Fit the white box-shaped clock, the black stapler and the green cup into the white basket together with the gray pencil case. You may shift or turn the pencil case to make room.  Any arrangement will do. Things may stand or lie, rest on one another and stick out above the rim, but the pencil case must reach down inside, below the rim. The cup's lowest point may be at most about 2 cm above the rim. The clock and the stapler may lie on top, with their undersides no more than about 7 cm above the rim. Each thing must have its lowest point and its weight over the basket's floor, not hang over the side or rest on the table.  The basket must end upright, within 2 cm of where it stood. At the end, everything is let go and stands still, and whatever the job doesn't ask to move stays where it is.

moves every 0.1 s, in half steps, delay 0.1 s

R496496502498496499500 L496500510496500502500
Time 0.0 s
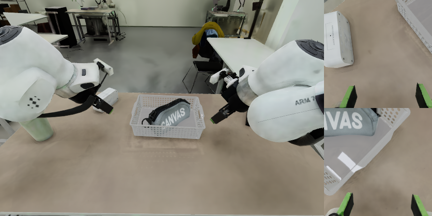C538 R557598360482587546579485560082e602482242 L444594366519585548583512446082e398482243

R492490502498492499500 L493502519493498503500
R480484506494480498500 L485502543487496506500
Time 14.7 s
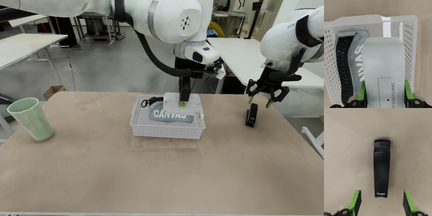C538 R606599379500600500588500453062e600487270 L519584363500600500493500400048e432501284

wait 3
R499508502 L501510498
R498516503 L504520498
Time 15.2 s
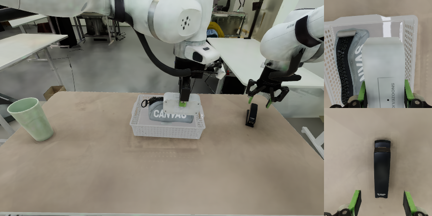C538 R606600379500600500588500453062e600487270 L519584363500600500493500400048e432501284

R497530505 L504542498
R497538505 L506554499
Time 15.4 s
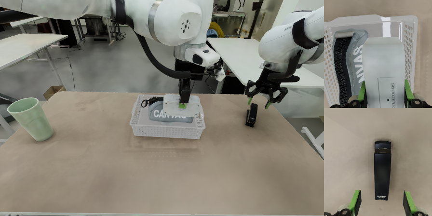C538 R606602380500600500588500453062e599488271 L520587363499600499493499400048e432502284

R498538503 L503558499
R499534502 L502550501
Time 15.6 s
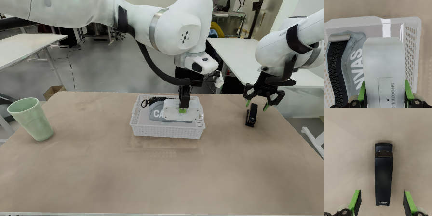C538 R606606380500600500588500453062e598488273 L520593363499600499493499400048e432503285

R498526499 L500540500
R498522499 L500536500
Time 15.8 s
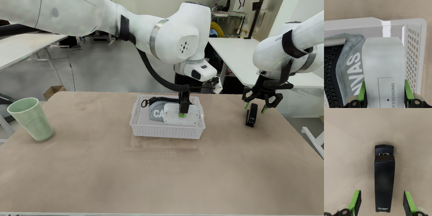C538 R606609380500600500588500453062e597489275 L520598363500600499493499400048e433503286

R498518499 L499530502
R499516502 L501526503
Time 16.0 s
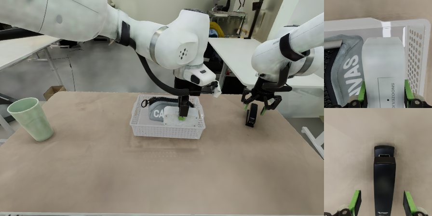C538 R606611380500600500588500453062e597490276 L520601362500600499493499400048e433504286

R500516500 L501520503
R500514500 L500518500
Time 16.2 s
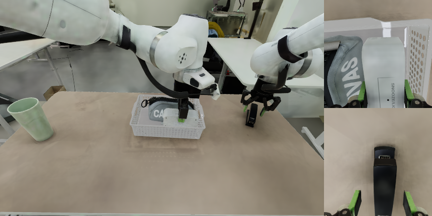C538 R606613380500600500588500453062e596490277 L520604363500600499493499400048e434505287

R498512499 L500516500
R500512500 L499516502
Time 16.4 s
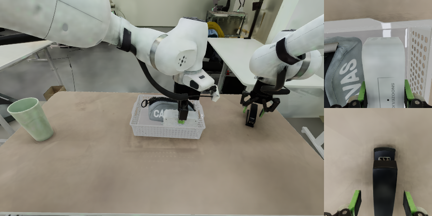C538 R606614380500600500588500453062e596490277 L520605362500600499493499400048e434505287

R500512500 L501514503
R500512500 L499514502
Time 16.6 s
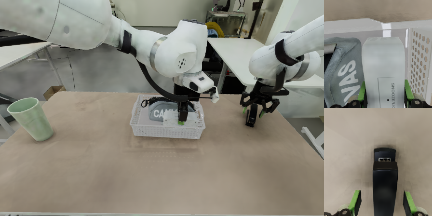C538 R606615380500600500588500453062e596491278 L520607363500600499493499400048e434505287

R498506499 L500512500
L500514500
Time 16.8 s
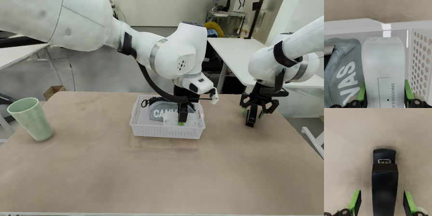C538 R606616380500600500588500453062e595491279 L520608362500600499493499400048e434506288

L501510503501500498514
L501506503501500498512
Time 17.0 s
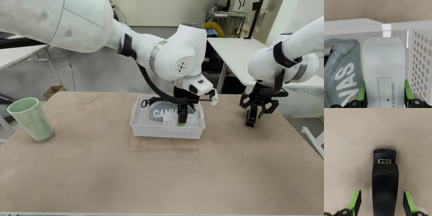C538 R606616380500600500588500453062e595491279 L520609362500600499493499400048e434506288

L499502502500500500512
L498500499500502500506
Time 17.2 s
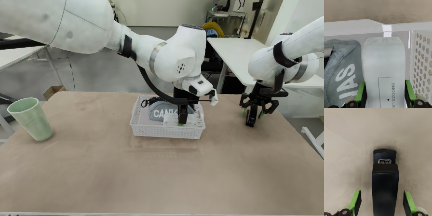C538 R606616380500600500588500453062e595491279 L520609363500600500493500400056e434506288

hold
hold
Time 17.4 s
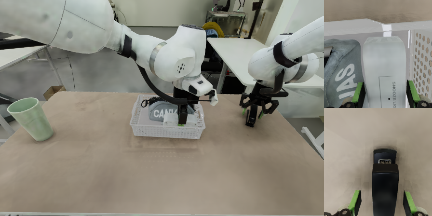C538 R606616380500600500588500453062e595491279 L520609363500600500493500400060e434506288

hold
hold
hold
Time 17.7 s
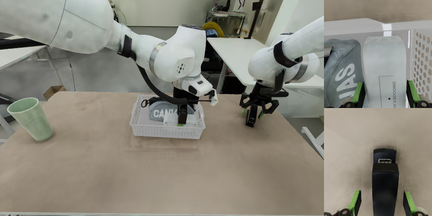C538 R606616380500600500588500453062e596491278 L520609363500600500493500400060e434506288

hold
R500500500500502500460 L500490500
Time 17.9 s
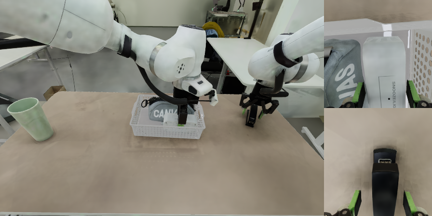C538 R606616380500600500588500453062e596491278 L520609363500600500493500400060e434506288

R500502500500502500460 L500480500
R500502500500502500460 L500456500
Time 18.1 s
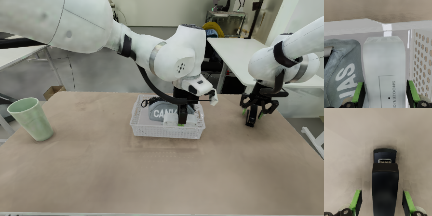C538 R606616380500600500588500453055e596491278 L520608363501600500493500400060e434505287

R500500500500500500460 L498440499
R500500500500500500460 L497430498
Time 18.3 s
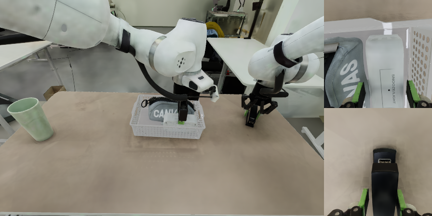C538 R606616380500600500588500453035e596491278 L520604363501600500493500400060e433504286

R500500500500500500469 L492434497499498502500
R500490500500500500472 L474446496499492502484
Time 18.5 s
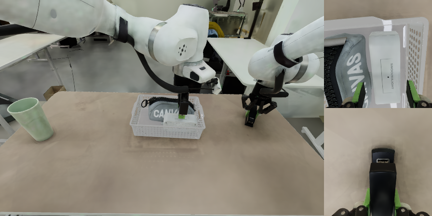C538 R606616380500600500588500453028e596491278 L520596363500600500493500400060e432502285

R499480502500500500472 L458456495500490500484
R491460499498494499472 L443464492500488500487
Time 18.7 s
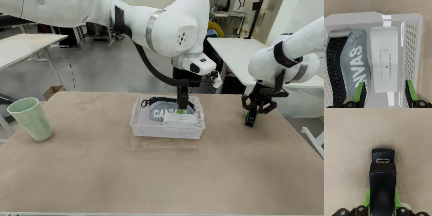C538 R606616380499600500588501453028e596491278 L517591363500600500496500400052e430500283

R483450496499488497490 L437468491500486500500
R463452491499476497490 L437470491502484501500
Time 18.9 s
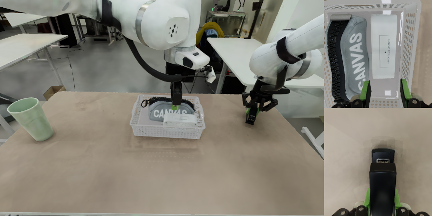C538 R605612380500600500589500455028e596490276 L511587362500600500501500400043e427497279

R452462486500468500490 L435470490502486501500
R444470483500462500490 L437470491501486498500
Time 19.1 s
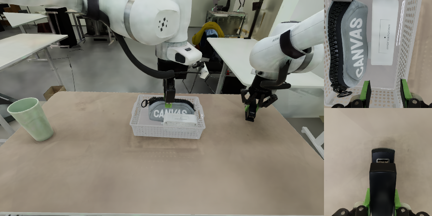C538 R600607379500600500594500465028e597488273 L504584361500600501506501400043e423493276

R446470487500462500490 L437470491501486498500
R445468486498462499490 L436472493500486500500
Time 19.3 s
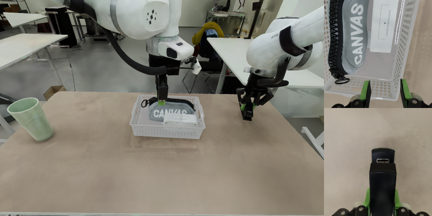C538 R594604378500600501598500478028e597487271 L498580360500600501512501401043e419490272

R445468486498462499490 L437472491502484501500
R446466487500462500490 L433480490502484501500
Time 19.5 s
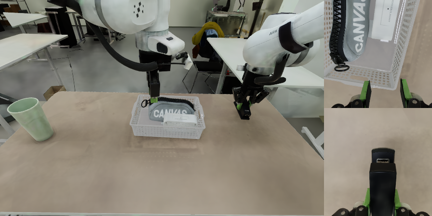C538 R588601377500600500600500492028e597487268 L491577360500600502517502401043e416488268

R446468487500462500490 L430488491502484501500
R445468486500462500490 L431498489500484500500
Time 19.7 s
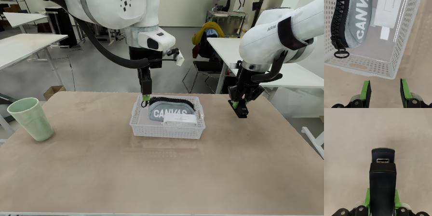C538 R582598375500600500600500507028e597486267 L484575359499600502523502403043e413486264

R444468488501462498490 L432502492500484500500
R446466487500462500490 L430502491502484501500
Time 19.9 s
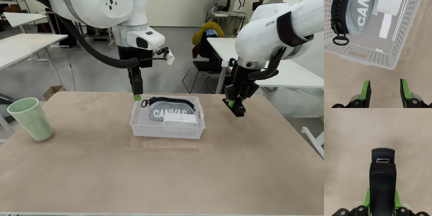C538 R576595374500600500598500521028e597485265 L477575358499600502529502404043e410485260

R446466487498462499490 L430500491502484501500
R446468487498462499490 L431500489502484501500
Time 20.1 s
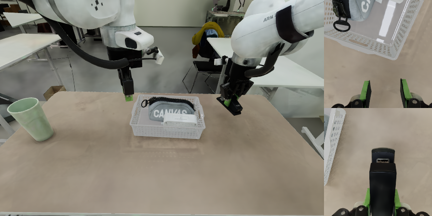C538 R570592373500600500594500535028e597485264 L469575357499600502535502406043e407484257

R444470488501462498490 L429500493502484501500
R446476487500462500490 L429500493503484499500
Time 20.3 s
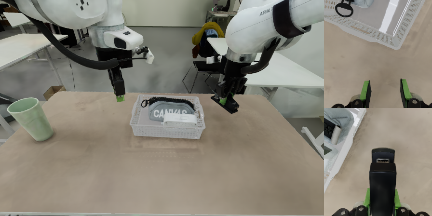C538 R564589371500600500588500548028e596485263 L462575356499600502540503408043e404483253

R446482487500462500490 L430500491502484501500
R445492489500462500490 L430502491502484501500
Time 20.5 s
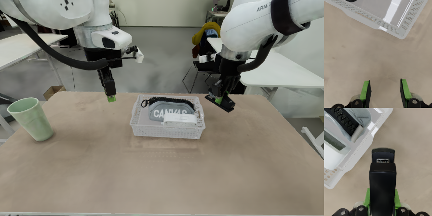C538 R559587370500600500580500560028e596485262 L455575355499600503546503411043e402483249

R443498490500462500490 L432502492502484501500
R444500491498462499490 L429500493503484502500
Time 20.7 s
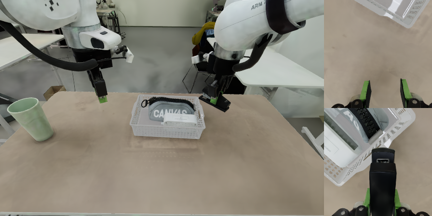C538 R553586368499600500571500571028e595485262 L448575354499600503551503414043e400483246

R443498492500462500490 L427500492502484504500
R443496490500462500490 L429500493502484504500
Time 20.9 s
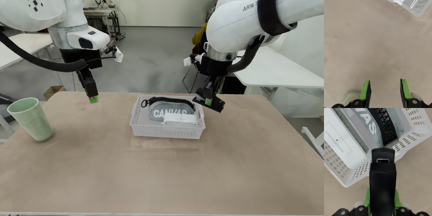C538 R547586367500600500560500580028e593485263 L440575354498600504556504417043e398482242

R443498490500464500490 L428500494501484503500
R446498492500464500490 L426500493502484501500
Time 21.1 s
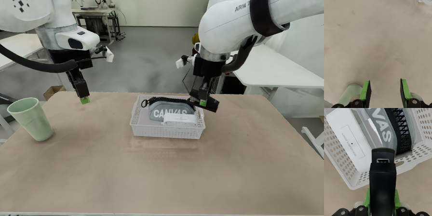C538 R541586366499600500548500588028e591486263 L433575353497600504561505421043e396483240

R450500492500466500490 L427500492501484503500
R458498492500472500490 L427500492501484503500
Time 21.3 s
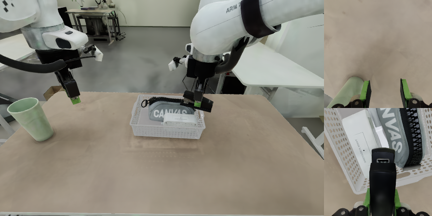C538 R535586365500600500536500593028e590486264 L425575352497600504566505425043e395483237

R461496494500474500490 L429498493501484503500
R469500497500478500490 L427498492501484503500
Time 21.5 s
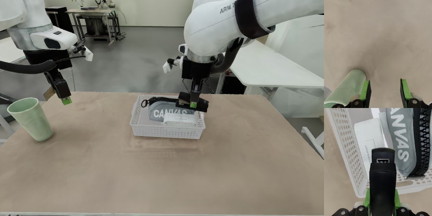C538 R531586364499600500526500597028e589486264 L418575351497600504570505429043e394483234

R474502496498484499490 L428498490502484504500
R482506495498488499490 L434500491502486504500
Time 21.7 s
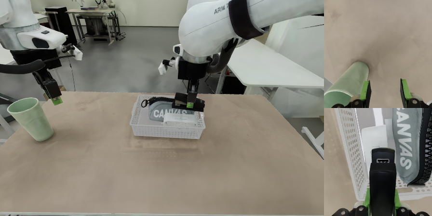C538 R528587363499600500519500598028e587487265 L411575350496600504574505433043e394483232

R484506499500490500490 L438500494501488503500
R488508500500492500490 L448500496501488503500
